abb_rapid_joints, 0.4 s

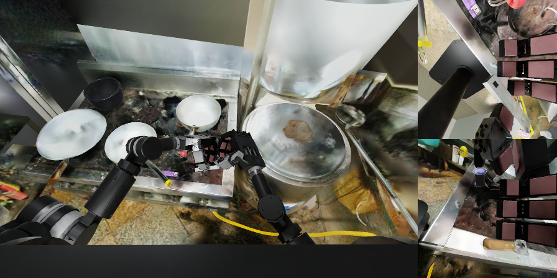R joints 107 -101 -118 -68 -112 15 144, 549 -28 166, 31 94 16, 79 -15 -60, 13, tips -21 94 159, -29 107 137, -34 124 110, -35 143 86. L joints 45 98 117 55 130 49 8, 510 12 126, -46 -88 -12, -44 11 89, 16, tips -20 -99 157, -24 -127 145, -40 -133 111, -39 -149 84. Torso joints 14. Base. Camera 115 0 871, 59 1 -81, 0 -100 -1
T_ROB_R: MoveAbsJ [107.2,-100.8,-117.7,-68.1,-111.7,15.0,144.4], vmax, fine, tool0;
T_ROB_R: g_MoveTo 12.8;
T_ROB_R: Set_thumb [-20.6,93.5,158.6];
T_ROB_R: Set_index [-29.1,106.8,136.7];
T_ROB_R: Set_middle [-33.8,123.8,110.5];
T_ROB_R: Set_ring [-35.3,142.6,85.9];
T_ROB_L: MoveAbsJ [45.4,98.5,116.6,55.4,129.5,49.4,8.4], vmax, fine, tool0;
T_ROB_L: g_MoveTo 15.8;
T_ROB_L: Set_thumb [-19.7,-99.2,156.7];
T_ROB_L: Set_index [-24.4,-127.2,144.7];
T_ROB_L: Set_middle [-40.4,-133.0,110.7];
T_ROB_L: Set_ring [-39.4,-149.3,83.7];
Set_torso [14.1];
Set_base [0.0,0.0,0.0];

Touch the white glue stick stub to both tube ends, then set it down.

T_ROB_R: MoveAbsJ [104.5,-102.4,-111.6,-72.7,-113.4,9.4,140.3], vmax, fine, tool0;
T_ROB_R: g_MoveTo 12.1;
T_ROB_R: Set_thumb [-21.5,93.5,158.1];
T_ROB_R: Set_index [-29.0,107.2,137.0];
T_ROB_R: Set_middle [-34.3,123.5,110.2];
T_ROB_R: Set_ring [-34.8,142.0,85.4];
T_ROB_L: MoveAbsJ [44.7,97.6,116.0,54.5,128.9,49.1,8.6], vmax, fine, tool0;
T_ROB_L: g_MoveTo 14.4;
T_ROB_L: Set_thumb [-20.0,-99.1,156.6];
T_ROB_L: Set_index [-24.4,-127.5,145.0];
T_ROB_L: Set_middle [-40.0,-133.6,111.2];
T_ROB_L: Set_ring [-39.4,-149.5,83.9];
